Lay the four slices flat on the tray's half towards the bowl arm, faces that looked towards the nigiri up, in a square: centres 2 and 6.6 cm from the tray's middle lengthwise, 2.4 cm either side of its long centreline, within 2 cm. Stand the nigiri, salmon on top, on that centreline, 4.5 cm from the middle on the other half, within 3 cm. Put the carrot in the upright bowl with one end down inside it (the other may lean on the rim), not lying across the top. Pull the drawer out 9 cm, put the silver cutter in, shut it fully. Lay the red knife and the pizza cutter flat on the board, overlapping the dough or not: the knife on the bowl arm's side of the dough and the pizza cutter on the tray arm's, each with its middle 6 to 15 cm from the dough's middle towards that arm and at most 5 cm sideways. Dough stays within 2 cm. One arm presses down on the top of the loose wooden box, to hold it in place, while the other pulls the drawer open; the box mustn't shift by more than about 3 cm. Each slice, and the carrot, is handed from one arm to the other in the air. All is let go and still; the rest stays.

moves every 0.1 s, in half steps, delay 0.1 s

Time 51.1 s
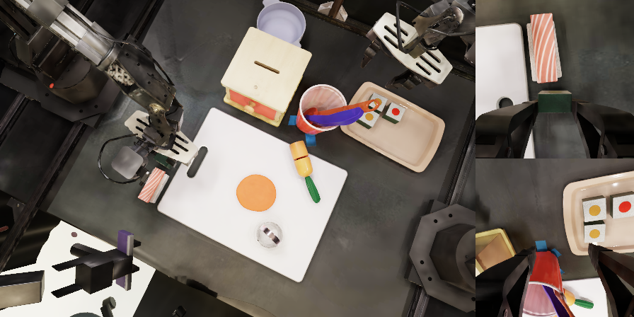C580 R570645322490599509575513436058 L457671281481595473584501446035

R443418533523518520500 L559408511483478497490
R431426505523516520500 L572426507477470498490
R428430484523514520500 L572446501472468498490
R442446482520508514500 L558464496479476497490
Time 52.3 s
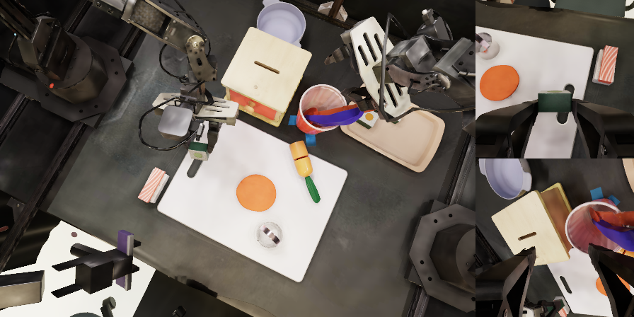C580 R543628310473589537552546428058 L480652281497579439598491484035

R462492450510504506500 L558472500479476497490
R461490448512502505500 L561470501477474498490
R462492445512504505500 L566468499475472499490
R466492454512502505500 L558470500479476499490
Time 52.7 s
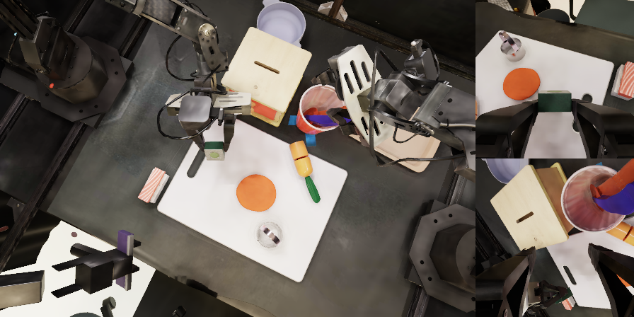C580 R536627300471586542546551427058 L489649280506570429600491500035

R464492449512502505500 L560468500479474497490
R462494445512504505500 L566464499476472496490
R468494453509502505500 L558470500480476496490
R469492451511502504500 L560468504479476497490
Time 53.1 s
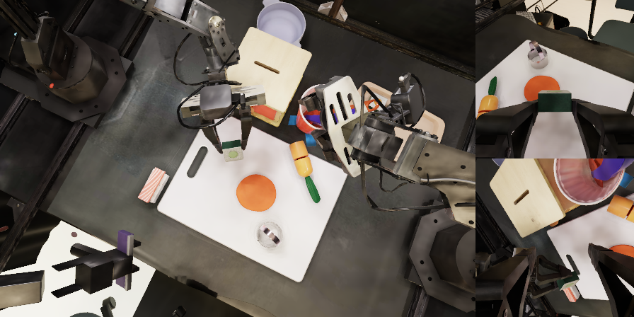C580 R530627290469582547541557428058 L498646280517561423598492515035

R469492446512506505500 L565466501477474498490
R471494450511502504500 L557468503479476497490
R478498451511500504500 L553468503481478498490
R487500460508504503500 L551470504483478497490
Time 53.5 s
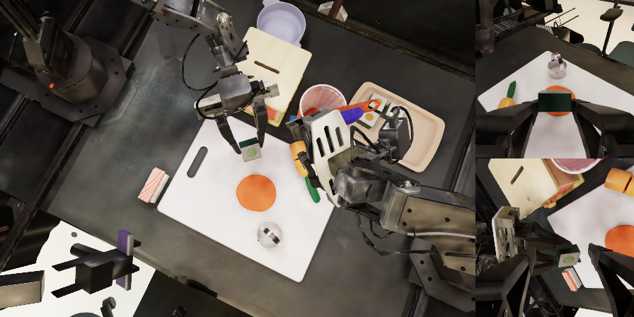C580 R524626281467578552535562430058 L506643279527552419596495529035

R487498460508504503500 L548470503485480496490
R490498465507502501500 L542472504487484495490
R494500478508500498500 L531478505489488496490
R496510497505500497500 L527480505492490497490
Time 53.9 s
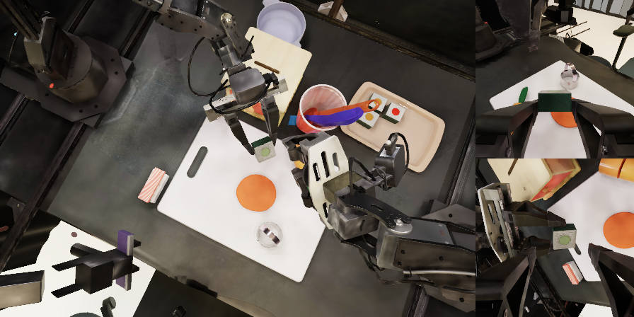C580 R522625274466576556531565431058 L511640279535545418592499539035

R495514509 L522480505494492496490
R496518515 L522480505494494496490
R495516516 L522480505494494496490
R496516520 L522480505494494496490
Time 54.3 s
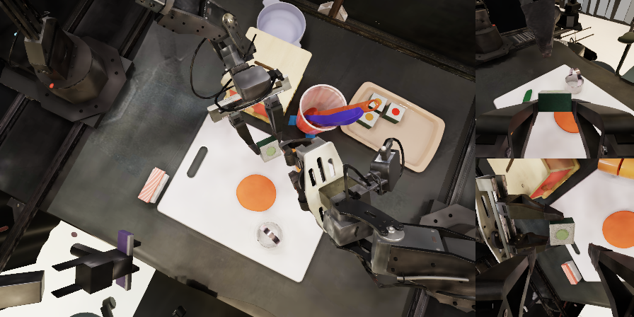C580 R521627273466575556532566431058 L514640279538543418591500542035

R496516520 L521480506494494496490
R500512518 L521480506496494495490
R501508515 L516482505497496495490
R501504511 L514482506497496495490
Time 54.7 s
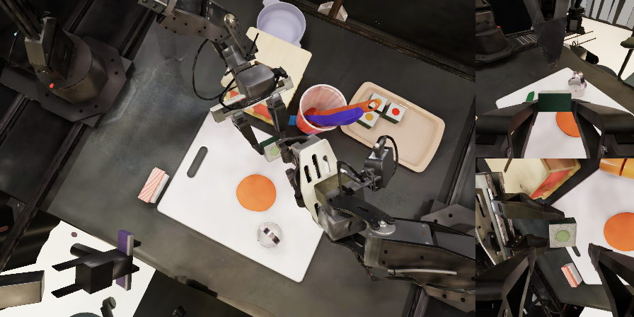C580 R520629275466575556532566432058 L515639279540541418590502544035

R503502510 L512484505
R503502510 L510484506
R503502510 L510486506
R502502508 L509486505
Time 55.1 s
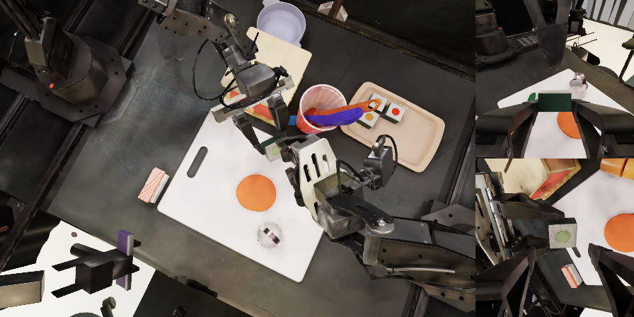C580 R520630275466575557532566432058 L516639279541540418589501545035

R500502504 L509486505
L505488502
L503494501
L500494500
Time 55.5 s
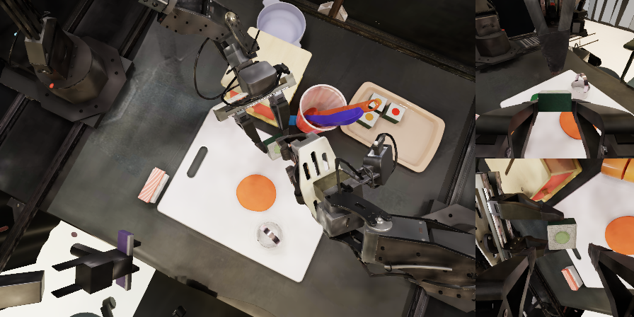C580 R520630276467575557532566432058 L517638279542540418589501546035

L500494500
L500494500
L500494500
L500496500
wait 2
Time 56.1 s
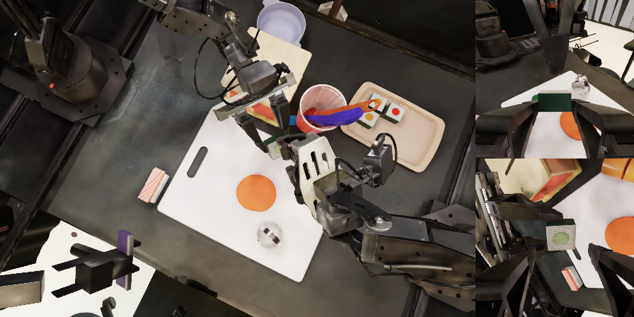C580 R520630276467575557532566432058 L517637279542539418589500546035

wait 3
R495510509
R493520517
R491528527500498500500
R489532528
R495524518
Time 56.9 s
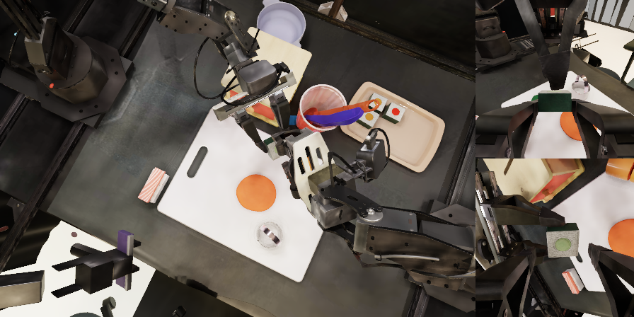C580 R519633279466575557532566432058 L517637279542539418589500546035

R499514507
R503506501
R504506500
R504504500501502497460
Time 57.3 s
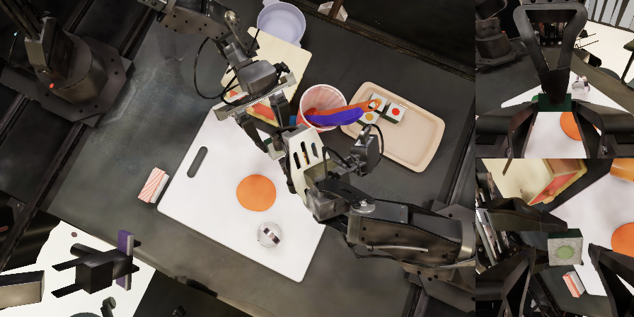C580 R518635280466575557533566433058 L517637279542539418589500546035

R504504500501502497460
R502506499499500498460
R500500500500500500466
R501500502500500500466
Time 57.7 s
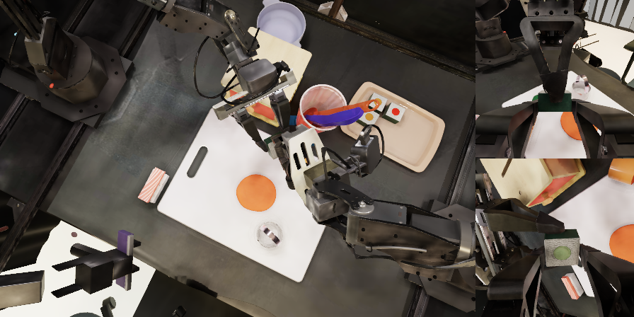C580 R518635280467575557533566433036 L517637280542539418589500546035

R501500502500500500466
L499500498500500500523
L500500500500500500523
L500500500500500500519
hold
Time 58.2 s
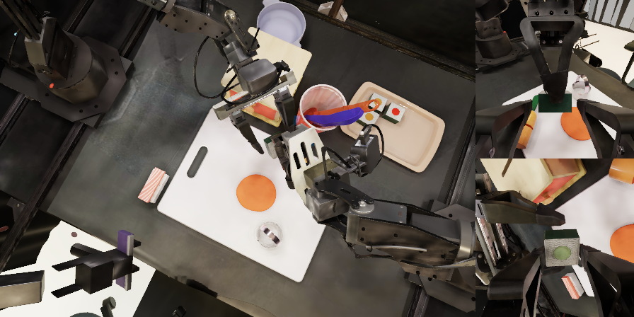C580 R518635281467575557533566433036 L517637280542539418589500546055

hold
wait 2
L490492520
L480482541
R515502495494504501490 L472492565505508502500
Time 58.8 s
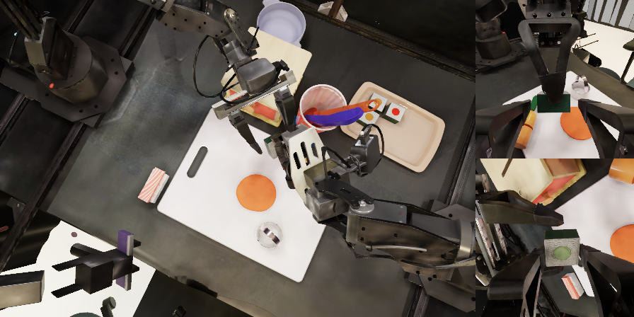C580 R518635281467575557533566433036 L516636281542539418589499545057

R530504492487508502490 L469508578510516502500
R526500494489506501490 L476514556508514503500
R545498491483510502490 L468518534510518502500
R565502486476516501490 L453524514514526502500
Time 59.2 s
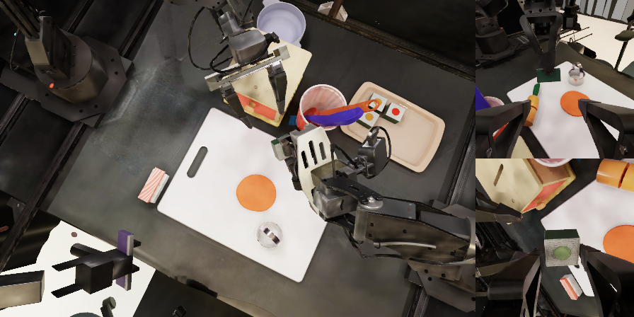C580 R522637280469579553530562427036 L512636292536543417592497539057

R561500488479516502490 L458522510513524503500
R564500489479518502490 L449518505512524501500
R572502487476518501490 L439516499513524500500
R571502490478518500490 L436516496513524500500
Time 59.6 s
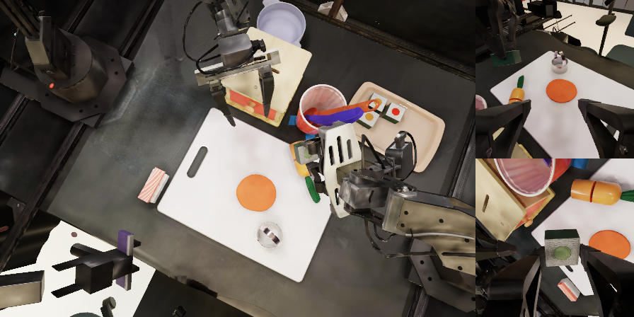C580 R534637278473585546522551417036 L504639293523550416597495524057

R572500492478520500490 L428518489514524502500
R577502489477520498490 L417518481514526502500
R576500492479522497490 L417516476513526503500
R578504495479522497490 L414518475513526503500
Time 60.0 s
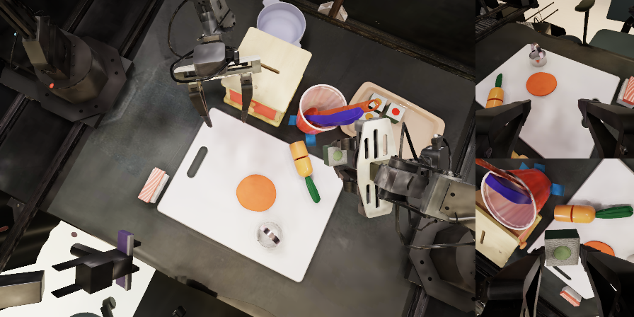C580 R547637277479590537510540409036 L492641291512557419599493510057

R580508499479522497490 L414522475515528504500
R574508501479522499490 L417522476515526504500
R571516509479524497490 L417528476515528504500
R568524516479526497490 L414532475515528504500
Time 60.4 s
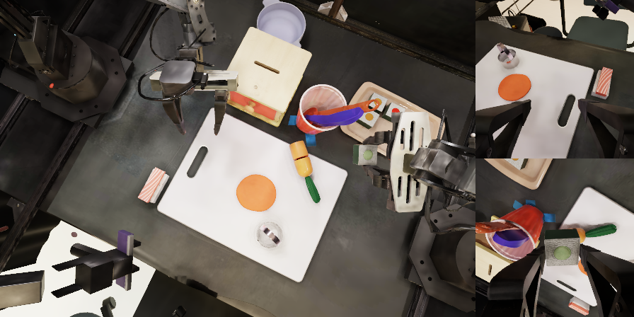C580 R561637277484595529498529404036 L479643287500564423599492493057

R558526518480524496490 L425532479513524505500
R554534525480524496490 L432540480513526505500
R553542530480526496490 L434548479516528505500
R546540531481524498490 L442546482513524505500
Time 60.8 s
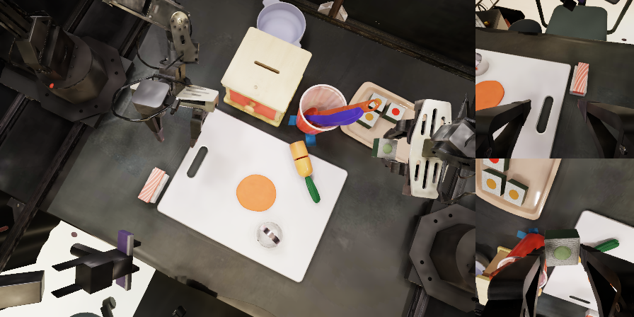C580 R572642281490597520483518403036 L468647283488570430597493478057

R540544536483524497490 L449556483514524506500
R537550540481524498490 L456566484516524505500
R535550543483526497490 L459572484516526505500
R531550549484526499490 L465566484512518505500
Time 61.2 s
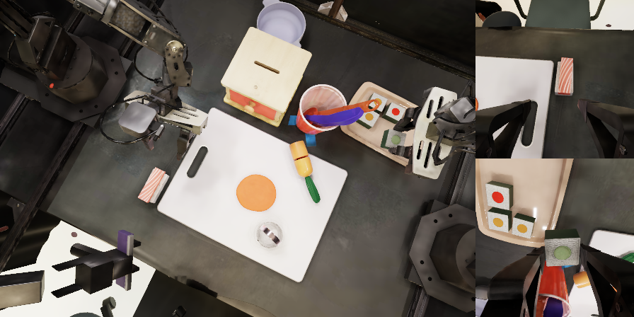C580 R580650287495599511469508405036 L461655279479576438593495463057

R525550555486524498490 L472560483508512507500
R522550554487524500490 L476554483507508505500
R512534539491516500490 L479542488505506506500
R503534523496508502490 L483528497504502507500
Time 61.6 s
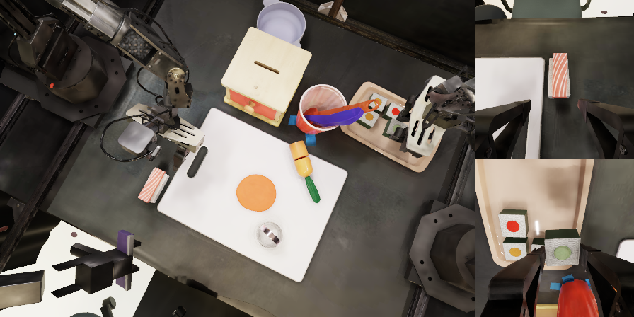C580 R586659295497600502455501411036 L458663276475578443590497456057

R495538513498504501490 L486518503501500506500
R495540509 L487514502
R497534504 L488514503503500505500
R500530500 L488514503503500505500
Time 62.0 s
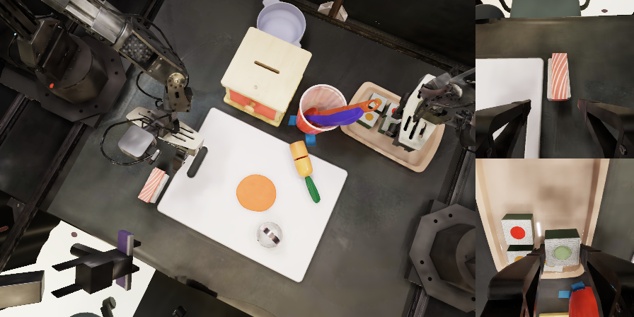C580 R586664298497600502453500412036 L458664275474578443590497456057

R501526497 L490510503
R498524496 L492506502
R500522496 L496504500
R500522496
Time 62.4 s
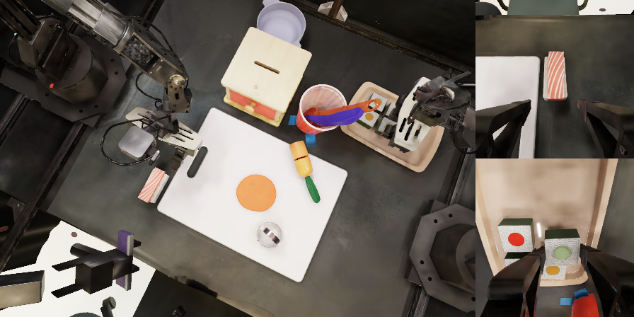C580 R586668299497600502453500412036 L456665276473578444590500456057

R498522496
R498518496
R498512496
R498506496
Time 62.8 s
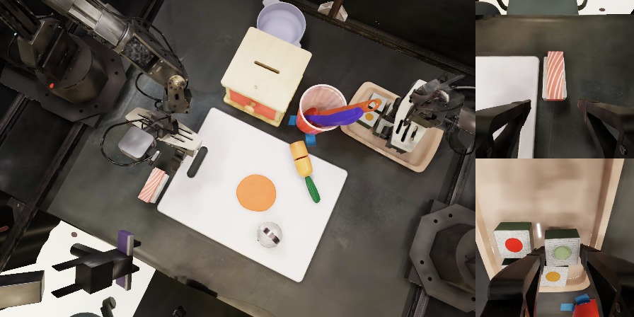C580 R586671299497600502453500412036 L456665275472578444590500456057

R499504494
R499504494
R499504498
R499502498
hold
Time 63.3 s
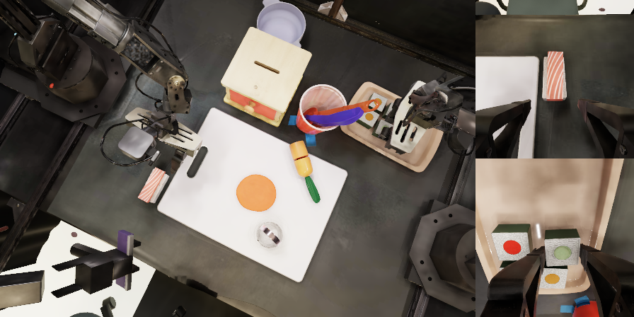C580 R586672298497600501453500412036 L456665275472578444590500456057

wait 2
R502500499500500500514 L496510493
R500500500500500500509 L493522486
R500500500500500500507 L489530477
L487532473
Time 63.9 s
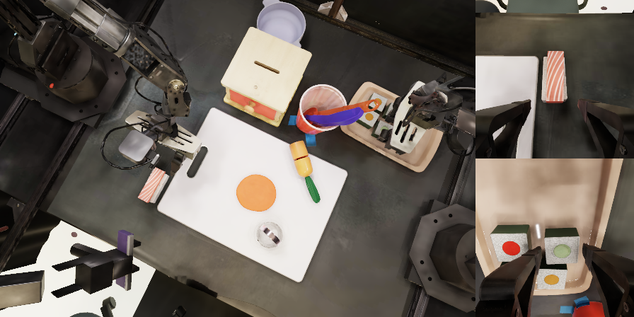C580 R586672298497600501453500412045 L456668274473578444590500456057

R500492500 L487530473
R500486500 L489530474
R499472503 L492520484
R497460504 L496508493
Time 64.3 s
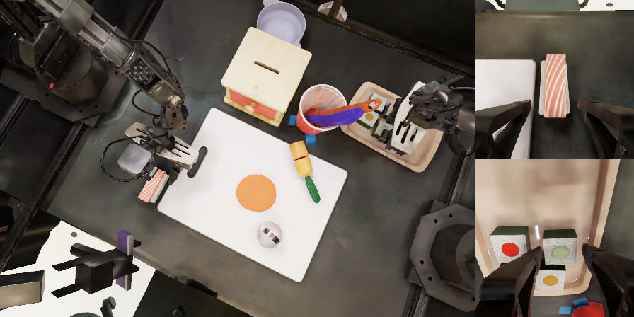C580 R587671297498600500453499412045 L453673270472578444590500456057

R494448505504500503514 L499502498498502501460
R494440505504500503514 L500500500500502500460
R481450489504498505508 L500500500500500500460
R471462477505496506500 L502500499500500500466
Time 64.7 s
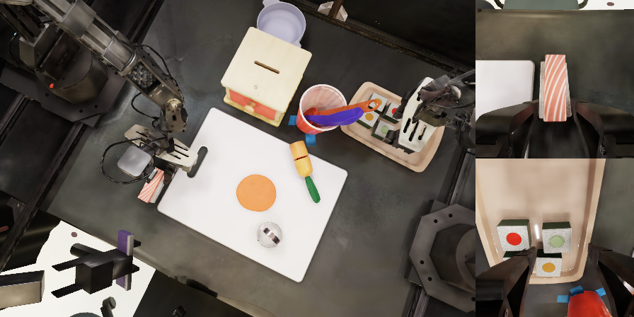C580 R587664297497600500452499412057 L453674269472578444590500456035

R461472466504494509500 L502498499500500500466
R460480455502492508500 L502498499500500500466
R462482454502492508500 L502470499
R464482453504492507500 L504444498
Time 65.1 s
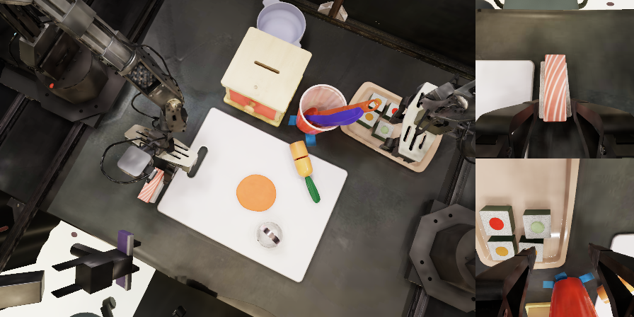C580 R581660291493600502455498411058 L453674269471578445590501455035

R464480453504494507500 L521424488498486496490
R462480454502494508500 L535420476498470496490
R474486470503496505500 L532444480497476495490
R474486470503494505500 L538456477497474495490
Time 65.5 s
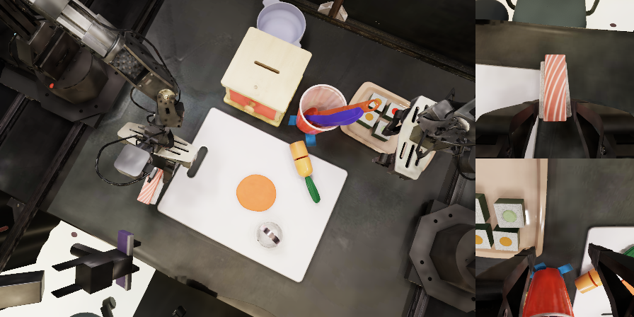C580 R575657284488599503459498409058 L455663268477578443594502465035

R472484465502494508500 L544458472498464496490
R464480458502494508500 L551454468498458496490
R462480454502494508500 L553452467497456495490
R459480458502492508500 L557452470497456495490
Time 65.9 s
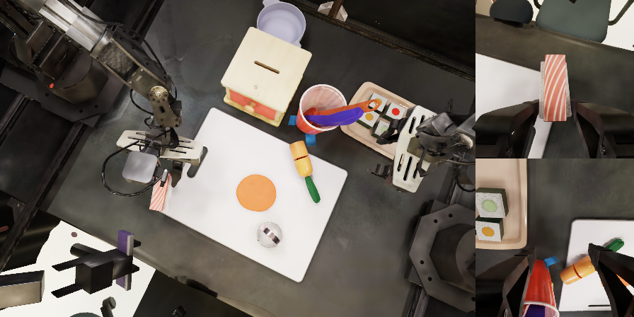C580 R571654278484599504461498408058 L461658264489579440599503486035

R457478463502492508500 L557454472497454495490
R452476470502492508500 L559454475496456493490
R448474476503492510500 L558454478498456492490
R442470486505492511500 L559454480498456492490
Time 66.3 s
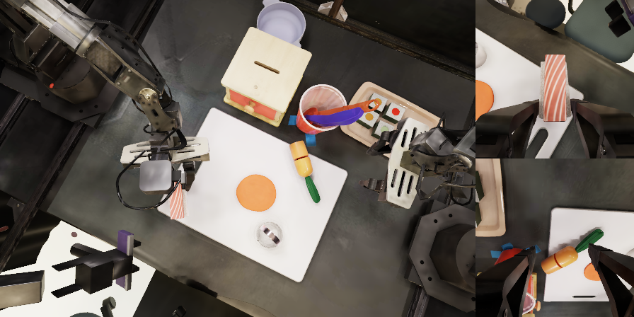C580 R564651272480598504465497406058 L470652260506579440599503515035

R440470491505492511500 L558456483498456492490
R437470495504492509500 L558456487498456492490
R437472498503494510500 L560456491498456492490
R437472498503494510500 L560458495497458490490
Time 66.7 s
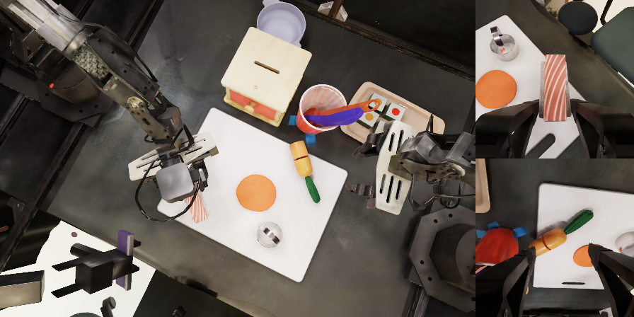C580 R555647270475597505470497405058 L478648258523580445590504543035

R437472498503494510500 L560460500499460489490
R436472500503492512500 L560466509499460489490
R436472500503492512500 L560470513499462489490
R435472503503492510500 L562478521500462491490
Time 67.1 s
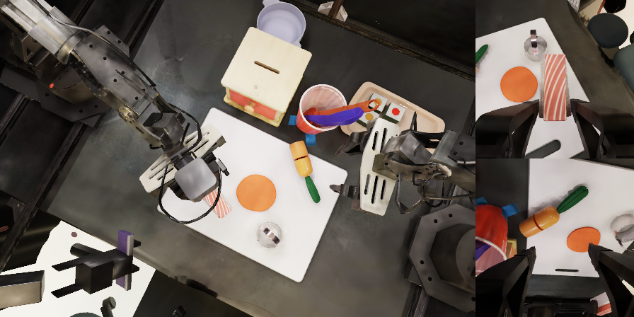C580 R546643270470595505473497404058 L486645259537580454575503566035

R435472503504492509500 L563484529500462491490
R435472503503492510500 L563490534502460490490
R435472503503492510500 L564492535502460490490
R436472505503494512500 L564496535502460490490
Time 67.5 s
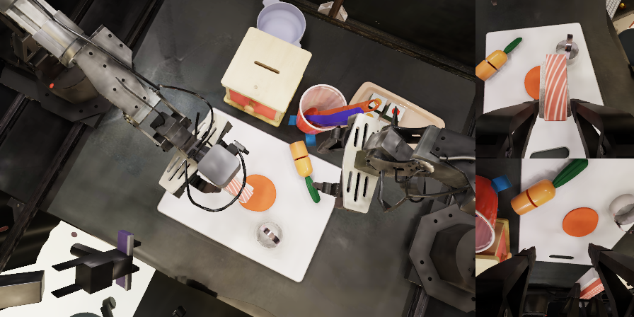C580 R537640271466594505477497403058 L495645265549580466555502583035

R437472504505492511500 L562498532501464493490
R454478502504494507500 L546496522501476493490
R462488501503494505500 L542496517501480493490
R470498499503496505500 L537498513501480493490
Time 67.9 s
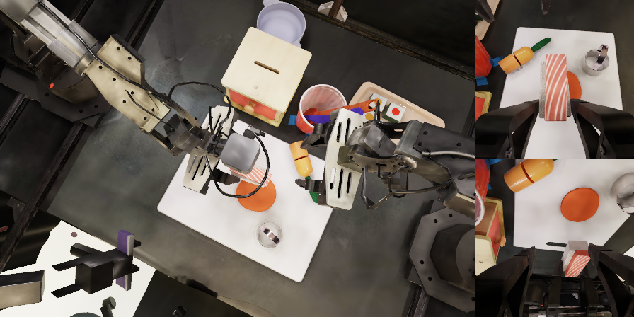C580 R529638272463593506479498402058 L502647270556580478536500593035

R473498500503496505500 L537498511499482494490
R473498500503496505500 L531498509500486496490
R478496500 L529494506499490494490
R479496499 L528494506499488494490
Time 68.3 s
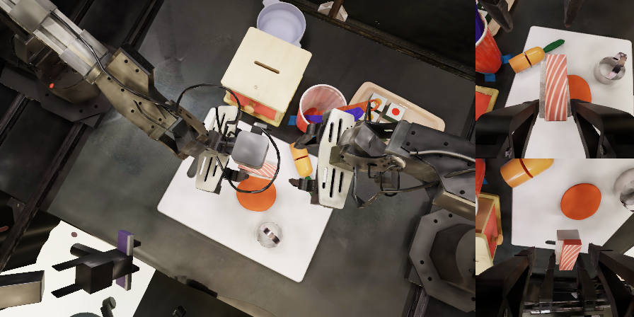C580 R527639273462592506480498402058 L506649272558580485526500597035

R481496498 L527494505499488494490
R481500498 L525494506500490496490
R481500498 L524496504500492496490
R483496497 L521492501498494496490
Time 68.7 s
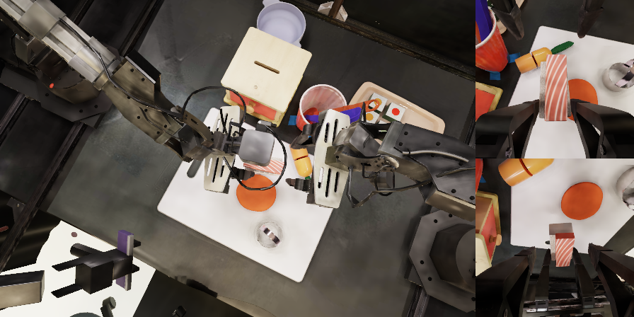C580 R525641273462592506480498402058 L509650273559580490519499598035

R487492497 L515488499
R487490497 L513486498
R487490497 L513486498
R487490497 L513486498497500495490
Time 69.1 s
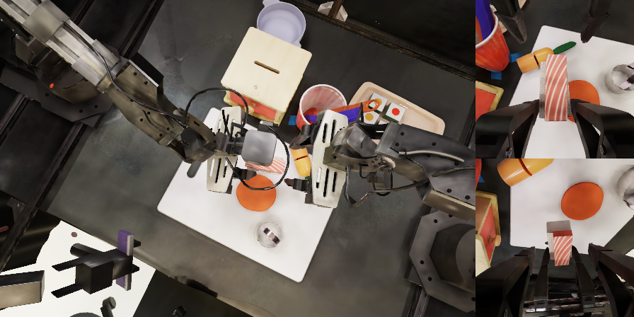C580 R525641273461592506480498402058 L509651273559580491517499599035

R490490498 L513486498497500495490
R495494498 L510488497
L508490498
L504492500
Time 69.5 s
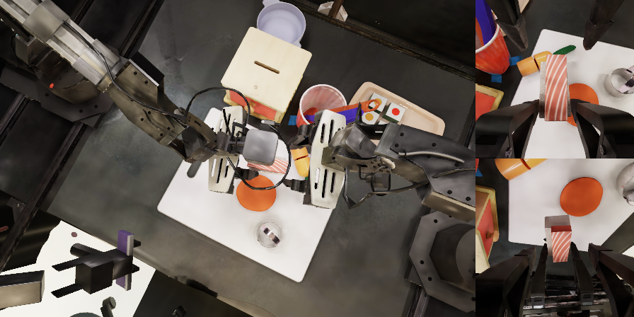C580 R524640273460592506481498402058 L510650273560579490517499599035

L502496499
hold
hold
hold
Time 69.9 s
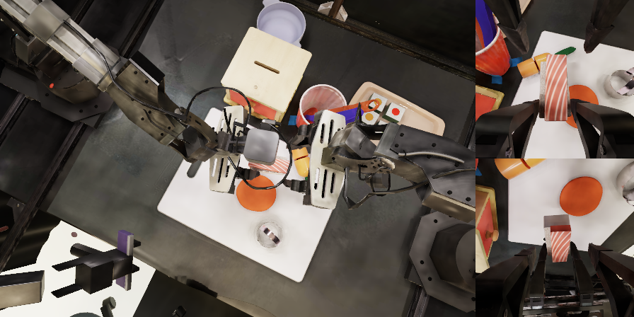C580 R524640273460592506481498402058 L511650273561579490517499599035

R504502505501498502500
R508502507504496503500
R502514508
R499528507
R495540507
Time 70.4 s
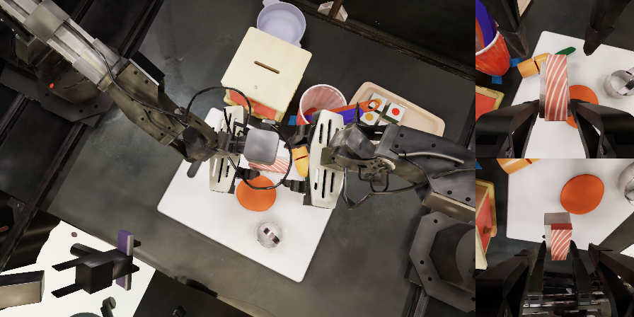C580 R523641273458591507485500401058 L511649273561579490517499599035

R494550505
R494550505
R493548504
R498534501
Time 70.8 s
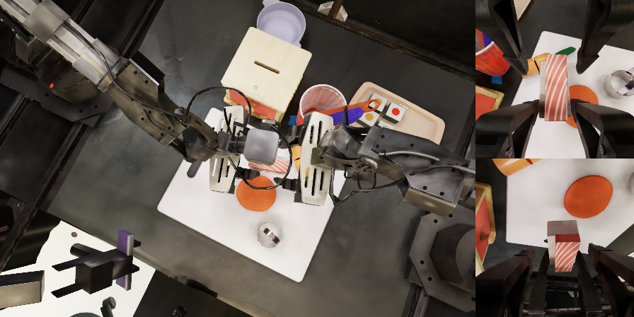C580 R520647275458590507484500401058 L511649273561579490517499599035

R504520498
R505510496
R506510495
R507510496499500498460
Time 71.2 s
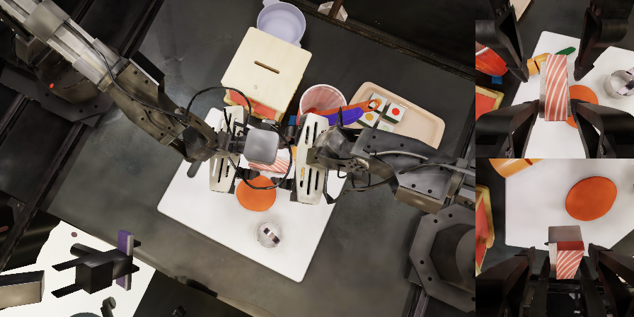C580 R519649275458590507484500401058 L511649273561579490517499599035

R507510496499500498460
R505506497499500498460
R504504500499500498467
R504504500499500498467
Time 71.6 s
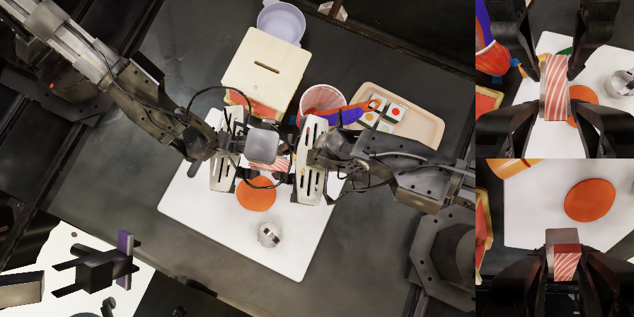C580 R520650274458591507484500401035 L511650273561579490517499599035

R504504500499500498467
R504504500 L500498500500500500524
R503504501 L500498500500500500524
L500498500500500500520
R499496503
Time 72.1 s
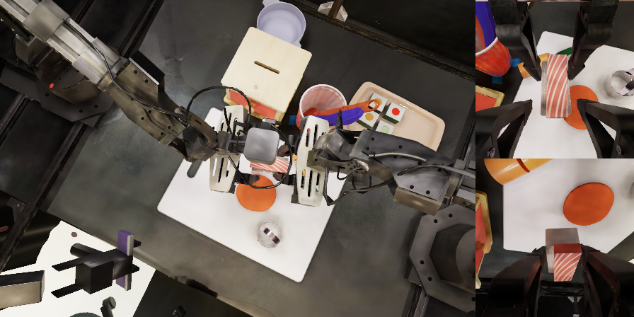C580 R520651274459591506484499401035 L511649273561579490517499599055

hold
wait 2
L481478503
L463456507
R517490498501496502490 L455458513512512505493
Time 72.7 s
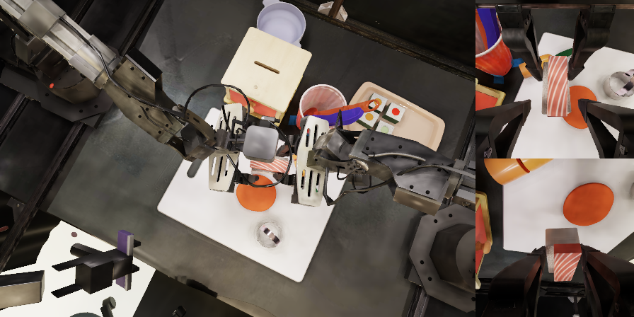C580 R520651274459591506484499401035 L510646274561578490516500599057

R535484494501490502490 L454478520521522512493
R558476492501484502490 L468500520525522515495
R573474489500482500490 L483510515520520514500
R581476487500480500490 L493514512520518513500
